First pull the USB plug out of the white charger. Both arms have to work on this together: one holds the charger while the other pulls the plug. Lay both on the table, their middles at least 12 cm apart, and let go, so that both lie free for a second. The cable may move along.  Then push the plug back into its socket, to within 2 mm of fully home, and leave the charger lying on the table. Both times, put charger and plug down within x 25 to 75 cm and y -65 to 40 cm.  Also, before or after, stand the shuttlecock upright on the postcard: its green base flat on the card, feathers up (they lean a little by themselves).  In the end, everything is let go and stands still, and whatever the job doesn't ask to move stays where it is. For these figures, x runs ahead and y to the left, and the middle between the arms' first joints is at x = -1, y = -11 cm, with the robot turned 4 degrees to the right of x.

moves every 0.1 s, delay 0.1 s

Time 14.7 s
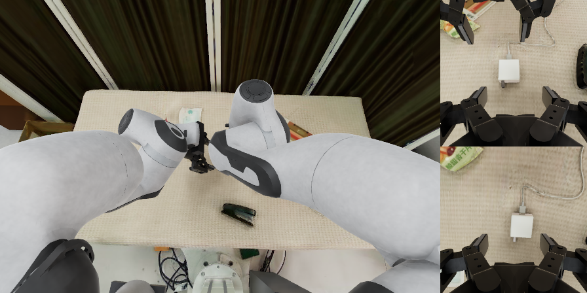C568 R509685327492600504513505401070e549559233 L488688314557582501501501400075e442555232

R452467517502490509500 L446462475499502508500
R449473519502489509500 L447463475499502508500
R446479521503488510500 L446463474499502508500
R443490522503488511500 L445463474499502509500
R442495522503488511500 L445463475499502509500
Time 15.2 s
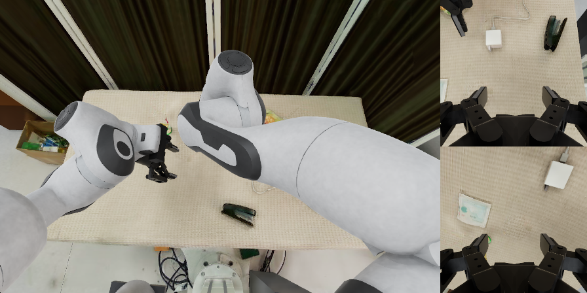C568 R482672337474596507532516406070e546563237 L460669302545590499497501400075e430549204

R445500521503489510500 L446463474499502509500
R449503520503490509500 L446464474499502509500
R464503514502492507500 L448465475500502509500
R474501510501494505500 L450467477500502508500
R489500504501498502500 L461474481499501506500
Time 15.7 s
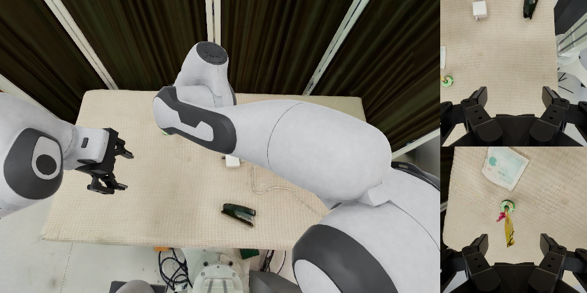C568 R460673346459591506544526414070e543572248 L433651291530595499492501400075e428552181

R496499500 L469479486499501505500
L486490493500501503500
L495496497
hold
hold
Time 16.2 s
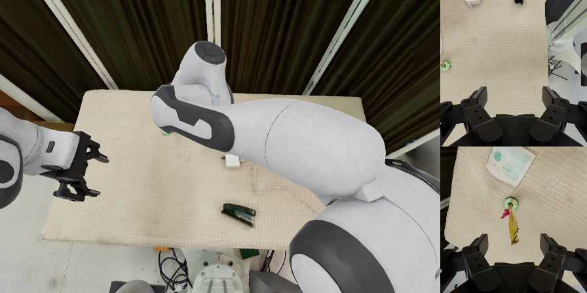C568 R459673346458591507544526414070e543574250 L425645287526597498491500400075e429554174

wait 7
R496507501500502500493
R492514501500504500493
R486522501500505500495
R485524501500507500500
R486523503500507500500
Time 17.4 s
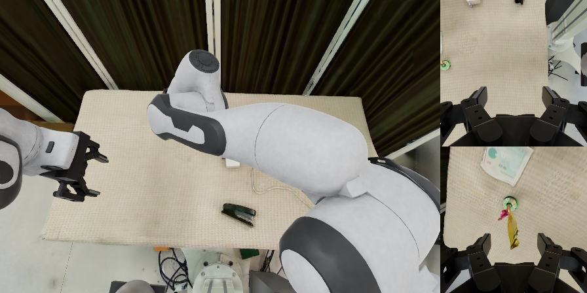C568 R455679346459591508538525411063e540576251 L425645287526597498491500400075e429554174

R486522503501506500500
R489520503501504500500
R491516503
R494512503
R495509504
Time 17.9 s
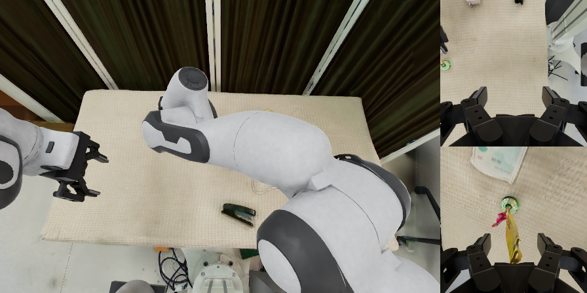C568 R450689347460591512532526409063e535581254 L425645287526597498491500400075e429554174

R497506502
R499502501
hold
hold
hold
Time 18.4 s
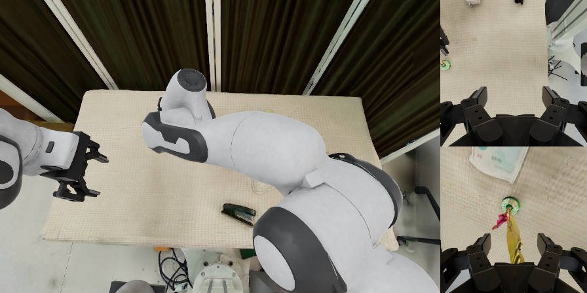C568 R449691347460591512532526409063e534583255 L425645287526597498491500400075e429554174

hold
R500500501500501500460
R500500501500501500460
R499500500500500500460
R499500500500500500460
R499500500500500500460
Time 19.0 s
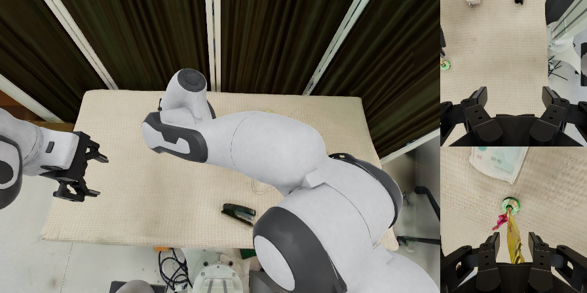C568 R449691347460591512531526408030e534583255 L425645287526597498491500400075e429554174

R500500500500500500470
R500495500500500500480
R500490499499499500481
R501481499499499500481
R502476500500500500481
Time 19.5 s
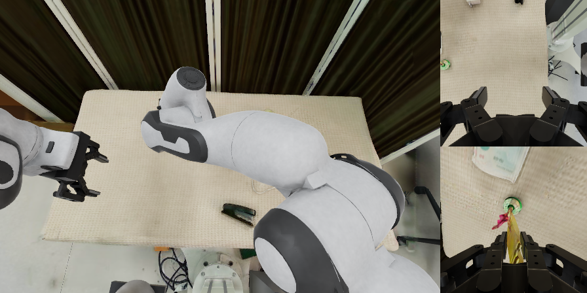C568 R449687347460591512531526409019e535581254 L425645287526597498491500400075e429554174

R507475500
R511477498
R512483499
R510487500
R503496499
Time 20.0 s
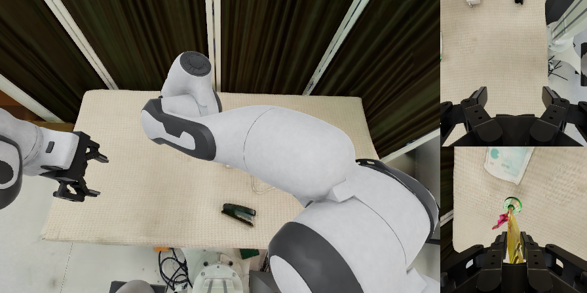C568 R454676348461591513531526409019e538575250 L425645287526597498491500400075e429554174

R500499498
R499500498
hold
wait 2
R507497500
R515493499
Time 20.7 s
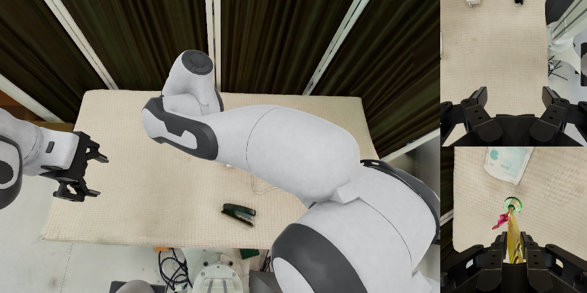C568 R454676347460591513531526409019e540573248 L425645287526597498491500400075e429554174

R534489499500501501490
R546486497499503501490
R557490496500507500490
R559495496500511500490
R558500495501513500490
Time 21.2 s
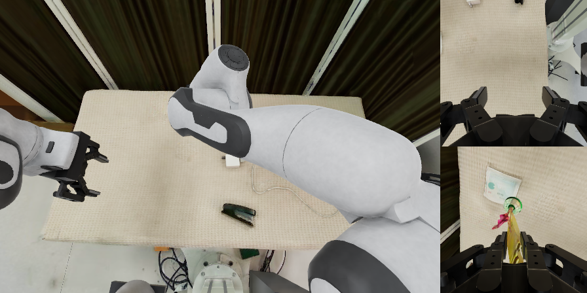C568 R479670347462591516521526406019e548565241 L425645287526597498491500400075e429554174

R559501497501514500490
R560500497501514500490
R559499496501514500490
R559500497501514500490
R559500498501514500490
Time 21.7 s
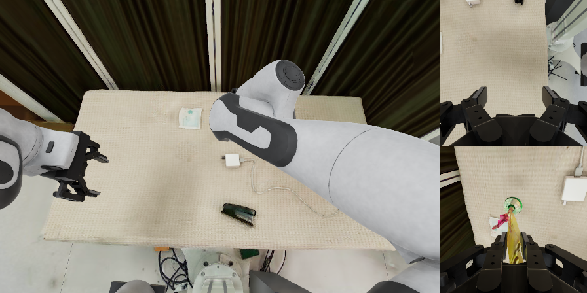C568 R508671345467591526498527404019e553558231 L425645287526597498491500400075e429554174

R559500498501514500490
R559500497501514500490
R559500497501514500490
R558500498501514500490
R558501498501514499490
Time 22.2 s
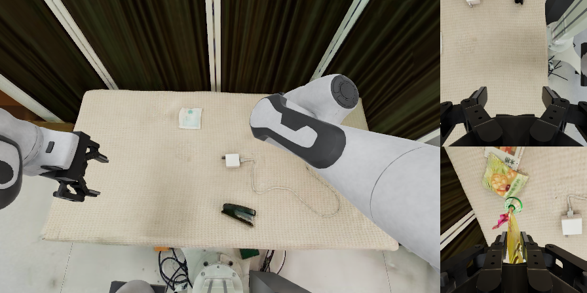C568 R540671343475590535472528408019e558555225 L425645287526597498491500400075e429554174

R557501498501514499490
R548510498500511500490
R540518499500508500490
R525528501500504500490
R515531502
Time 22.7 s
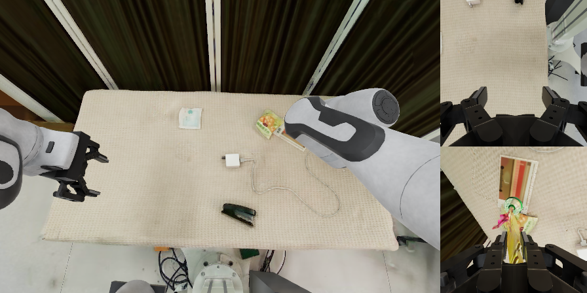C568 R568678341484590540453529416019e563556226 L425645287526597498491500400075e429554174

R506529502
R506526503
R503517502
R500511502
R499502502
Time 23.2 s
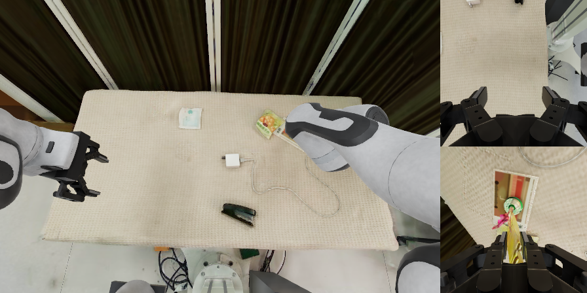C568 R570689341484590540453529416019e566560234 L425645287526597498491500400075e429554174

R499500502
R500500502
R499500502
hold
hold
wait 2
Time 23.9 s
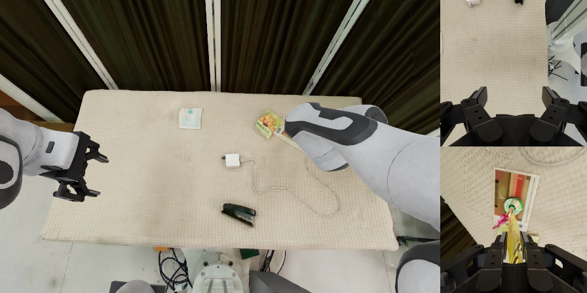C568 R570689342484590540453529416019e567560234 L425645287526597498491500400075e429554174

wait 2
R500500500500500500540
R500500500500500500540
R500500500500500500540
R500500500500500500540
R500500500500500500532
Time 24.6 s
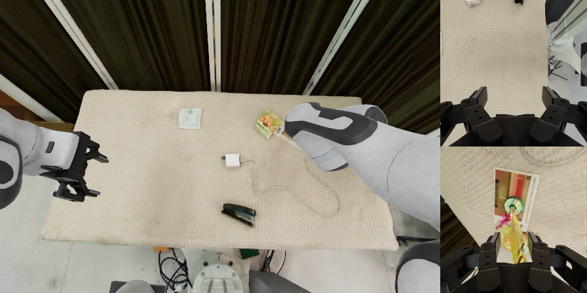C568 R570689342484590540454529416047e566560234 L425645287526597498491500400075e429554174

R500500500500500500523
R502492496500500500514
R504484492500500500505
R506471486
R506466483
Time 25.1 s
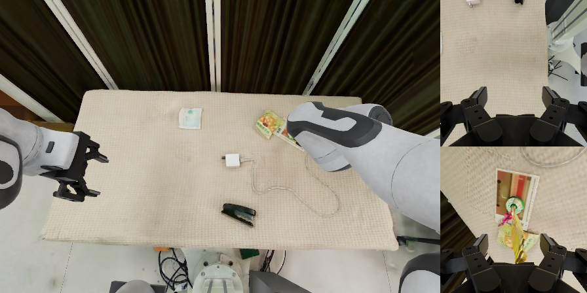C568 R571683339484590541454530416071e565558229 L425645287526597498491500400075e429554174

R506465482
R506467482
R506473485
R505479488
R502491493
